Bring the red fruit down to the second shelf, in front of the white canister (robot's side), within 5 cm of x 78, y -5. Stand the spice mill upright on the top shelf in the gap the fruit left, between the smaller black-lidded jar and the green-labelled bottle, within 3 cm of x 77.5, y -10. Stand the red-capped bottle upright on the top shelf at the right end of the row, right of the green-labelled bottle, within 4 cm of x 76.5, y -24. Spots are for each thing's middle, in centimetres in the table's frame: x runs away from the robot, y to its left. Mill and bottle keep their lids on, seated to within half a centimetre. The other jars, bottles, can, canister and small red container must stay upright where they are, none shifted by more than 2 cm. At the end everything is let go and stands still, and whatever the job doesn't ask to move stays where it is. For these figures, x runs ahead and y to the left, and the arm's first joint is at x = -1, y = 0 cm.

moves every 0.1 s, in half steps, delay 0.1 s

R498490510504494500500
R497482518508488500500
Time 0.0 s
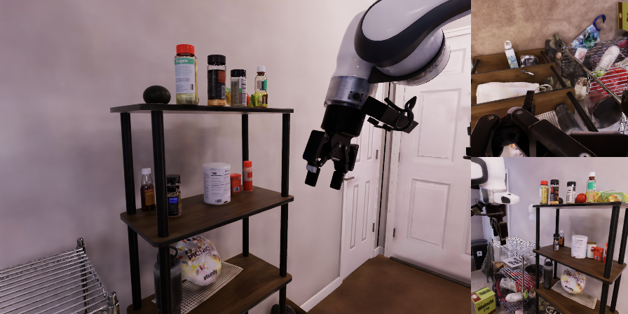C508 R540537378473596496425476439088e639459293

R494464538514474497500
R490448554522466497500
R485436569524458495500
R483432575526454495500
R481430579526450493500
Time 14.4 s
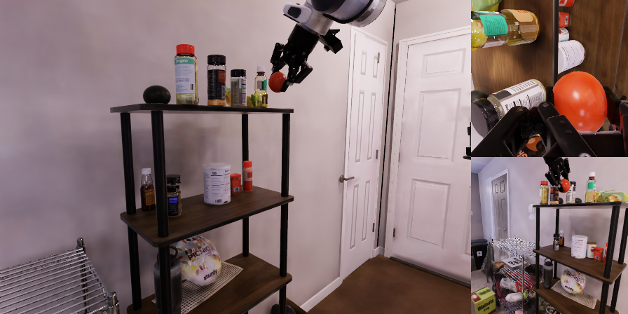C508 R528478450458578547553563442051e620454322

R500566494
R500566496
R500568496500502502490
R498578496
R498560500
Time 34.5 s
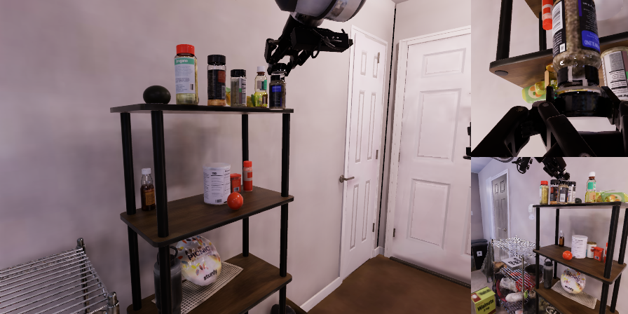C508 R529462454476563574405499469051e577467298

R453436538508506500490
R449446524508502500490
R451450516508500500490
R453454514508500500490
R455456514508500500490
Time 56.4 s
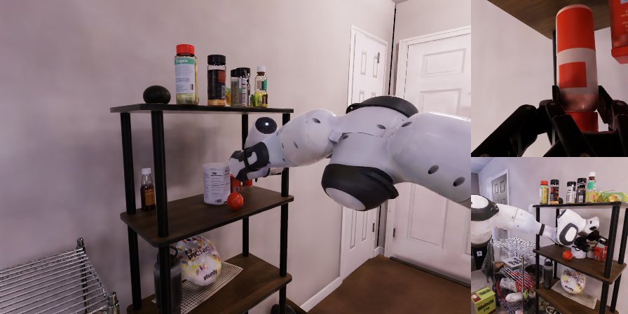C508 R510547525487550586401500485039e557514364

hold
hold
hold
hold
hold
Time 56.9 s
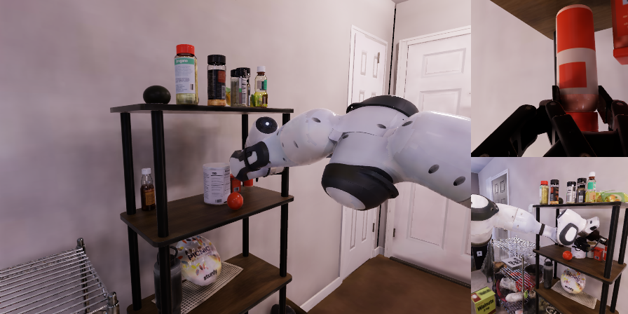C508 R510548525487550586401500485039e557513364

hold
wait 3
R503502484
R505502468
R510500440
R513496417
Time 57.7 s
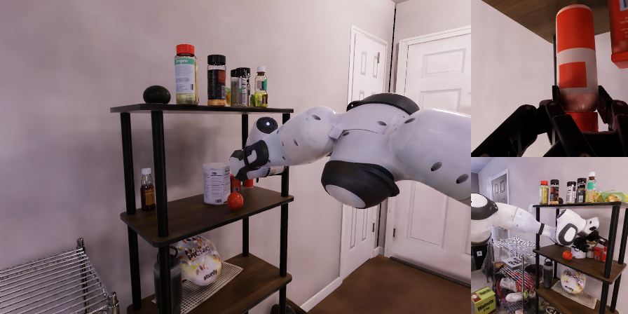C508 R511548522487551585401500484039e556511361

R515496417
R522496409502498500490
R530492405
R538490398502496500490
R533490423
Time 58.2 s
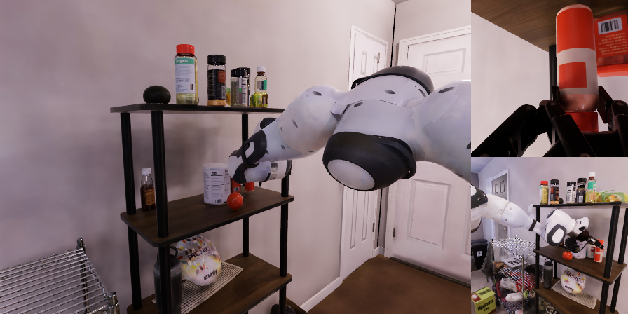C508 R512548507485550585402501483039e554500349

R535486421500496500490
R537478418500494500490
R542474410502494502490
R537476422
R539470420500494502490
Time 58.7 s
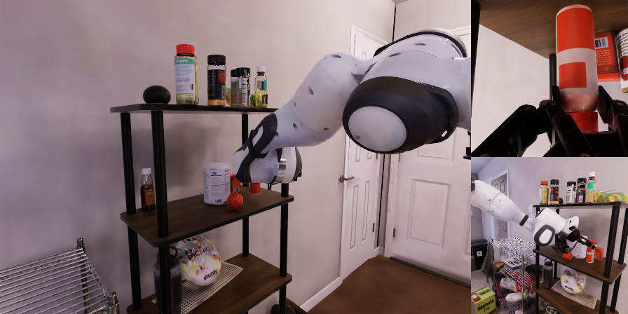C508 R516547493482551584402501479039e559486341

R543462418502494502490
R549456414502492502490
R543462428502494502490
R555444416500490500490
R566424405498488500490
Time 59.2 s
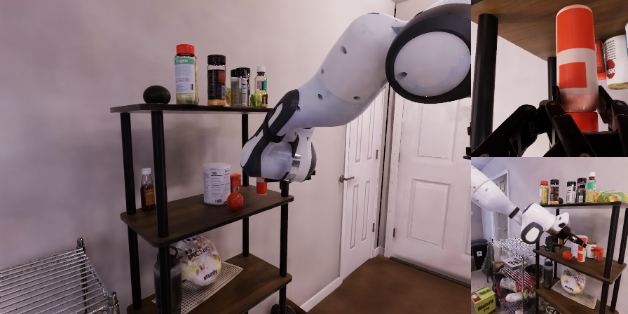C508 R521543479478552583403500474039e570473332

R574406407498486500490
R563424423496488502490
R555440436494490504490
R550452452494492504490
R549432466498492502490
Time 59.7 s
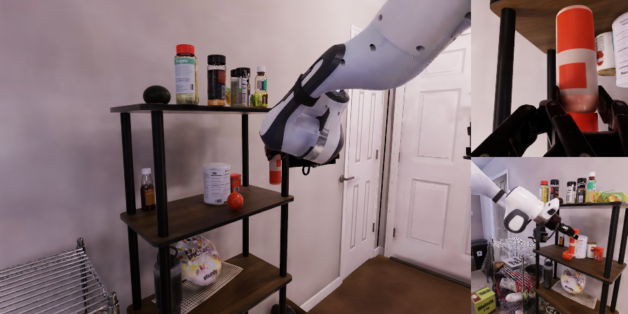C508 R531530464472554580406501466039e585461321

R539424480500492502490
R545392486502492504490
R538398494504496504490
R546364504508496504490
R552334510510494504490e513500425
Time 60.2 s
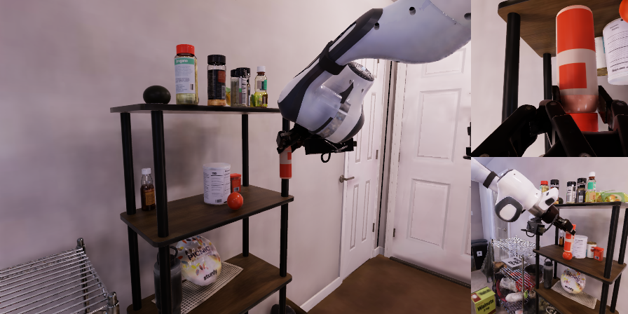C508 R538523460466558574409499459039e594457313

R542346510512496504490e507502436
R543324520514496505490
R529360517514500505490
R535342523512498506490
R543322528512494506490
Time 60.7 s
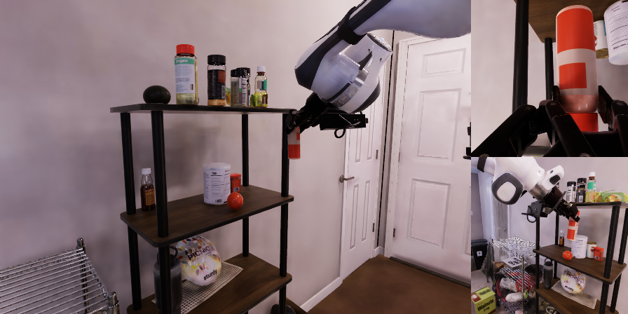C508 R544506461462557573411499454039e596457307

R537340527512496506490
R543324530514496505490
R533362523512498504490
R537342525512498504490
R547322530512496502490
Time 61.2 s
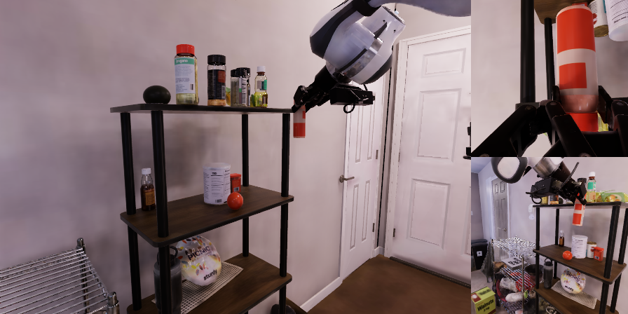C508 R549489465457555571414498449039e597457306

R541340526512498502490
R549326534512496504490
R537364527510500504490
R541344532510498504490e509496532
R536334545510496504490e516494553
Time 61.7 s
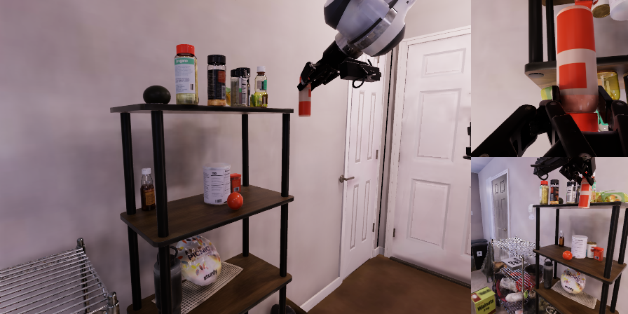C508 R554472469453554570416498445039e599456310

R532354539510498504490
R524348549512498504490
R504366560510498504490
R487372573508500504490
R488388563508502506490
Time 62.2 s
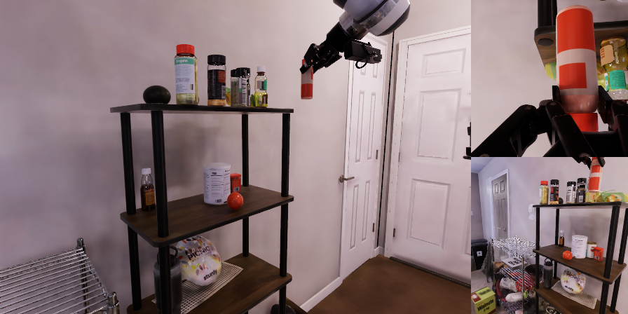C508 R555458477450554568419501441039e603456320

R479406567506504508490
R473418571508506508490
R461424580508506508490
R473422563510506512490
R469428567511506514490
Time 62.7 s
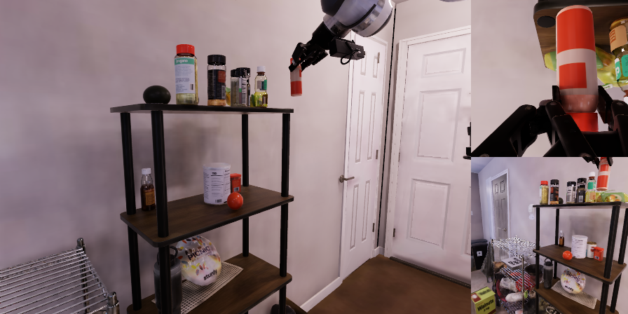C508 R547456488450556566421502439039e611457336

R465434571511508514490
R457440572510510512490
R455454566510508512490
R462462558510508512490e505538576
R476462549510510512490e500532558
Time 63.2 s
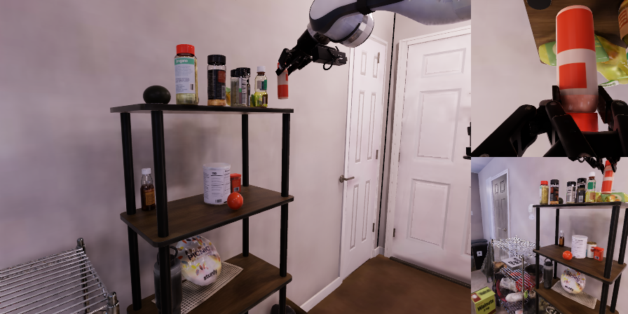C508 R537459497449555566421501438039e615463351

R491450534510510512490
R501448526510510510490
R505446518510510510490
R507448516512512508490
R507450514512512508490
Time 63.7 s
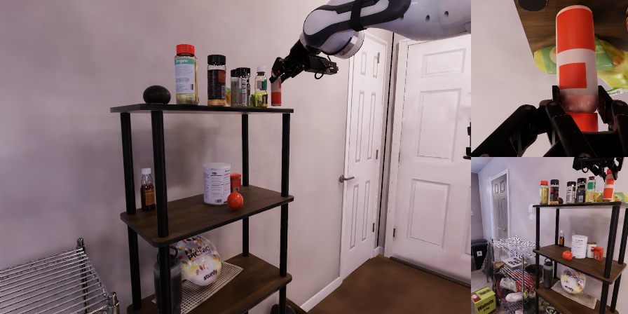C508 R534464501448555565422499438039e616466357

R508448512512512508490
R510452510512512506490
R514454507510512506490
R514456507510512506490
R516456507512512506490
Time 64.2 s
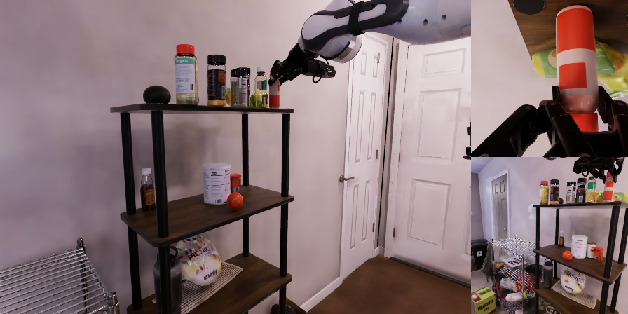C508 R532466502447554565422499438039e616467358

R518452507510512506490
R518452505510512504490
R520452505508512504490
R520452505508512504490
R520452505508512504490
R520452505508512504490
R520452505508512504490
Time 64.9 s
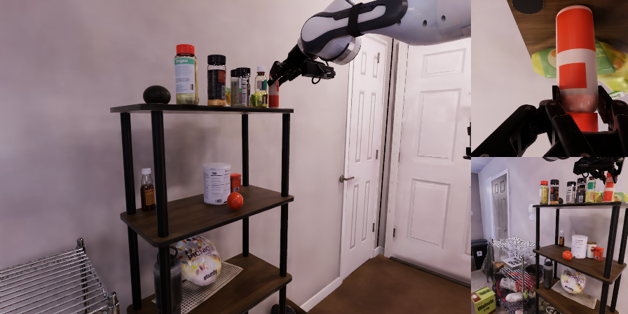C508 R532466502447553566421499438039e616466358

R520454503508512504490
R516460499506508502490
R512472498504506500490
R508480500
R508486500
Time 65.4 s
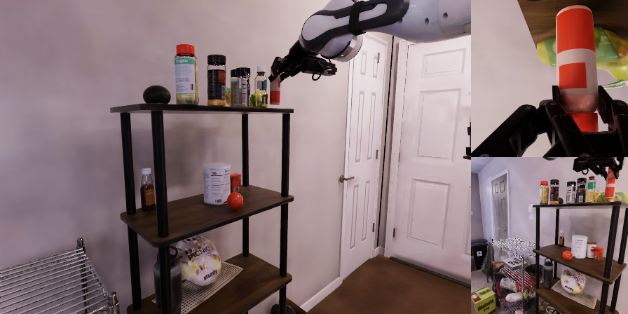C508 R534462502449551569419499441039e616466357

R508488502
R508488502
R508488502
R508488502
R508488502
R506488500
R502490500
R500492498
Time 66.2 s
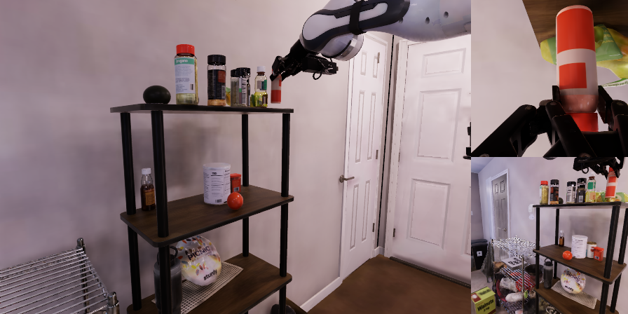C508 R535461502450550570419500442039e616466356

R498496500
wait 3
R498506498
R498514498
R498514498
R498520496
R500524496
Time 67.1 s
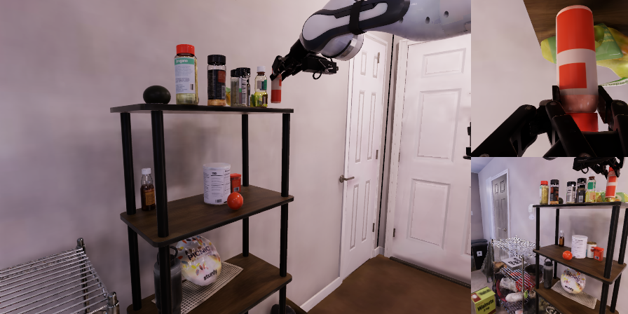C508 R535461502450550570419500442039e616465356

R500524494
R502526492
R504526492
R504524490
R502518490
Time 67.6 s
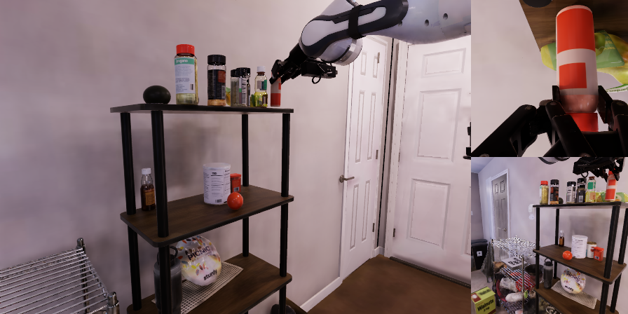C508 R535465503450550571418500442039e616465356

R502512488
R500508488
R500506490
R500506490500498502533
R500506490500498502533
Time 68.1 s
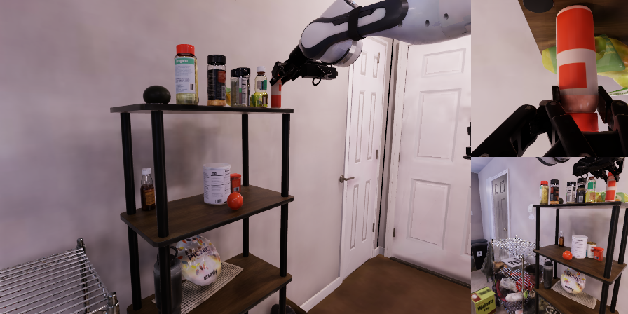C508 R535465503451550571418501443039e616465355

R500508490498498502533
R500508490498498500525
R498510490498498500517
R498512490498498500509
R498512490
